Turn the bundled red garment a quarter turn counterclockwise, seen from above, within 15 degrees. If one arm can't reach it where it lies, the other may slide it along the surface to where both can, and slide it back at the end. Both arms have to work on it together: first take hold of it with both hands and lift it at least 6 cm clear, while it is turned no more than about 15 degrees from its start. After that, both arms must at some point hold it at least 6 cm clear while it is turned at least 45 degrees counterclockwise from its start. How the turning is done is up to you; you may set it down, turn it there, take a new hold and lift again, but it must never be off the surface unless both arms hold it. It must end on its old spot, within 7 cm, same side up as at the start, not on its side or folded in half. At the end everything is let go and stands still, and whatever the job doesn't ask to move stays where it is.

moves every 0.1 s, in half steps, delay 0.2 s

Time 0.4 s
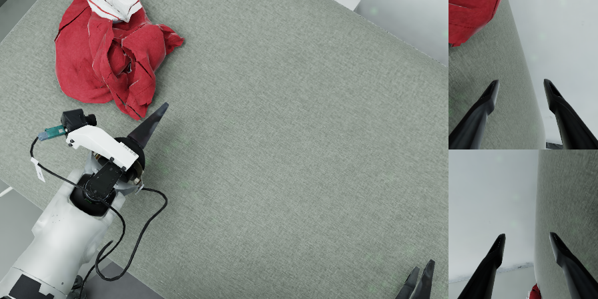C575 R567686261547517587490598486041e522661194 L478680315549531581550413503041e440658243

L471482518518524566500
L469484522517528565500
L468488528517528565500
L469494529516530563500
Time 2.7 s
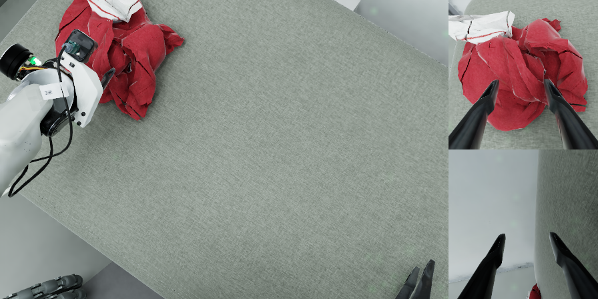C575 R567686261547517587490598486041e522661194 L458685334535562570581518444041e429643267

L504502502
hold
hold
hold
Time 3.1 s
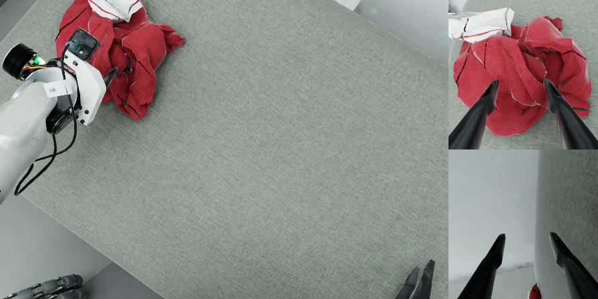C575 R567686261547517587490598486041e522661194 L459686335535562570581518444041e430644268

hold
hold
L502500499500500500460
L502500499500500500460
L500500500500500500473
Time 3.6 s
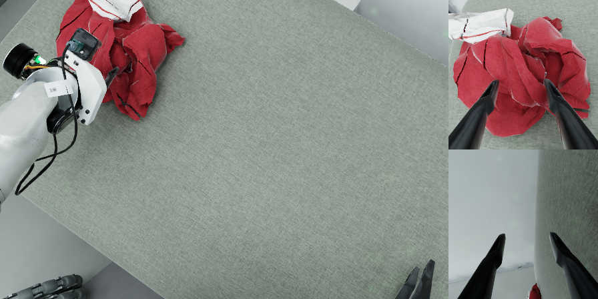C575 R567686261547517587490598486041e522661194 L459686335535561571581517444028e430644268

L499502498500500500484
L499502498500500500488
L499504498498500501490
L496504498498500501492
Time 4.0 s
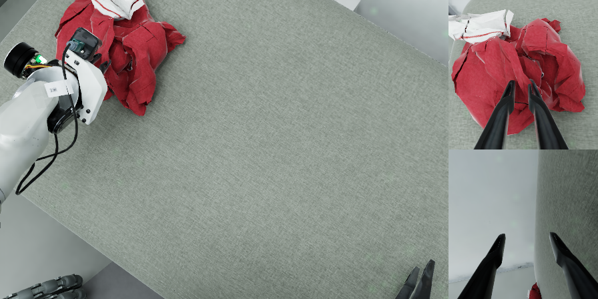C575 R567686261547517587490598486041e522661194 L459685335536561571581517444009e430644268

L498504497498500501492
L498504497498500501493
L496504498
L496504498
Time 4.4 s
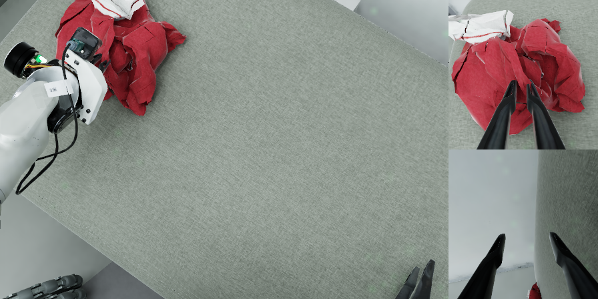C575 R567686261547517587490598486041e522661194 L459685335536561571581517444008e430644268

L496504498
L496504498
L496504498
L496504498
L496504498
L499504498
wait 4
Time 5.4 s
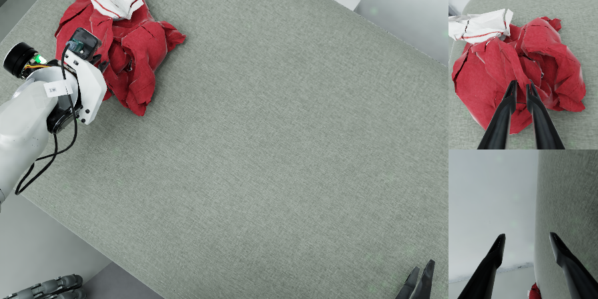C575 R567686261547517587490598486041e522661194 L459685335536561571581517444008e430644267

L511488484
L522474472
L542480447
L558492428500498500500
L566498418
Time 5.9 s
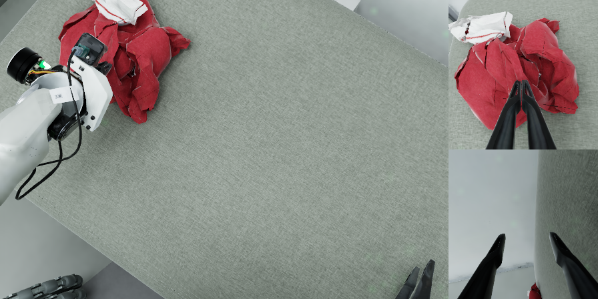C575 R567686261547517587490598486041e522661194 L464682329535562571581518444000e427645264

L569496418
L500500500500500500500
L500500500
L510490489
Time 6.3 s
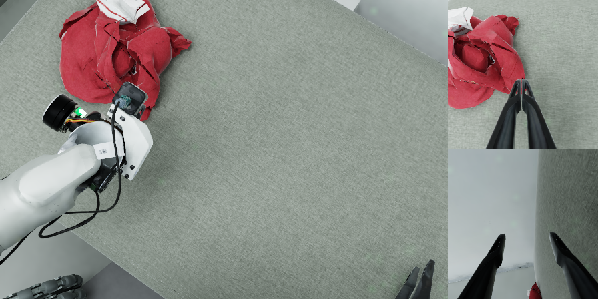C575 R567686261547517587490598486041e522661194 L472683317533563570581518445000e426648260

L515498486
L501496502
L502496503
L502496503
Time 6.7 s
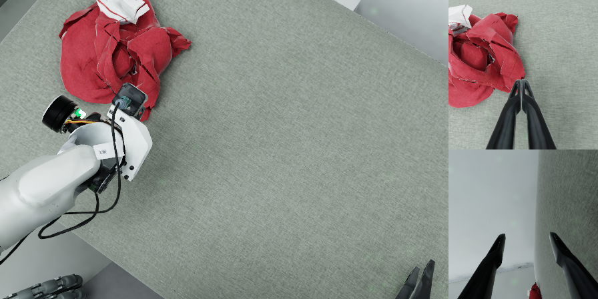C575 R567686261547517587490598486041e522661194 L473682316534563570582516445005e424647259

L476488511495494484540
L451480517487486468540
L425482531478478457530
L415486542471476447510
L430492539479478459500
L453496530485484472500
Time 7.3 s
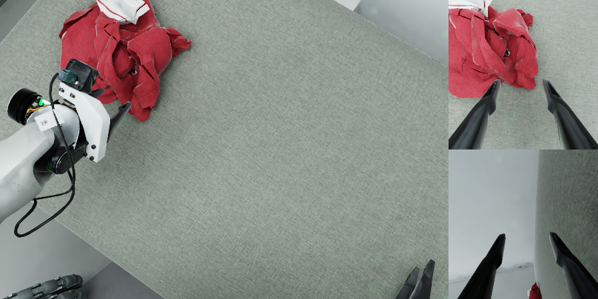C575 R567686261547517587490598486041e522661194 L460680321545563564588482456040e421645258

L480496517493492485500
L496494509
L502496503
L502496503
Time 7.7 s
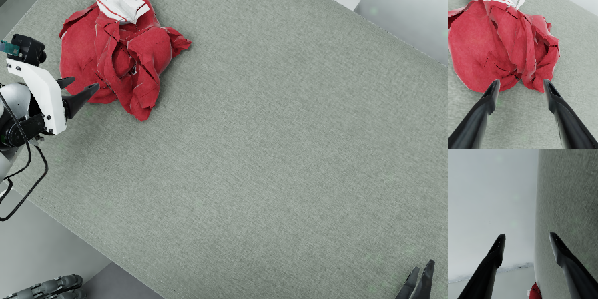C575 R567686261547517587490598486041e522661194 L454680325547562563588469464040e420644258

L502496503
L502496503
L502496503
L502496503
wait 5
L510512512
L519524526
L524528534
L525528536
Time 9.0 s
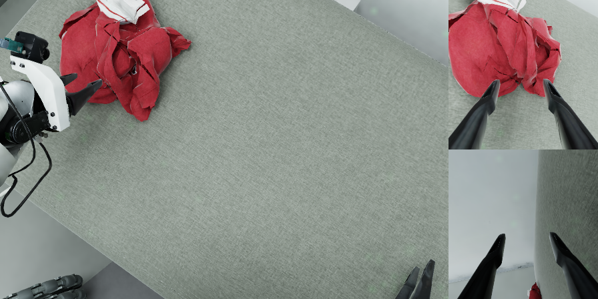C575 R567686261547517587490598486041e522661194 L456683328547561564588469464040e425645262

L523522528
L518518522
L509510511
L504502502
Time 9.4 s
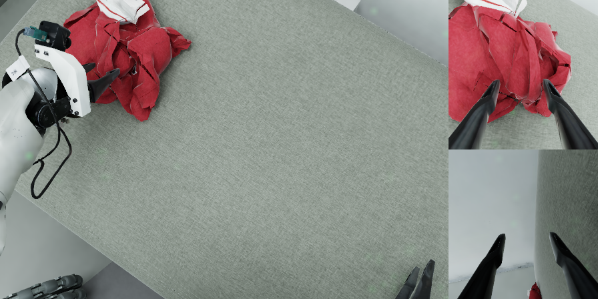C575 R567686261547517587490598486041e522661194 L460688333547561564588469464040e432646266

hold
hold
L500500500500500500460
L500500500500500500460
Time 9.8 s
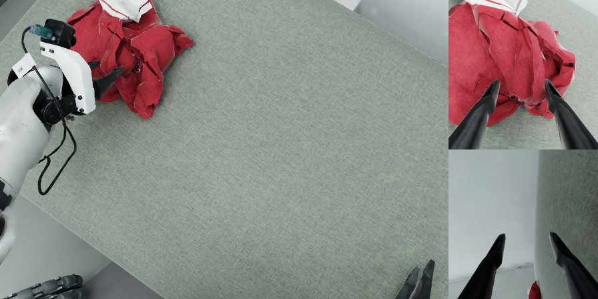C575 R567686261547517587490598486041e522661194 L460688334547561564588469464037e434645268

L500500500500500500467
L500500500500500500471
L500500500500500500472
L500500500500500500472
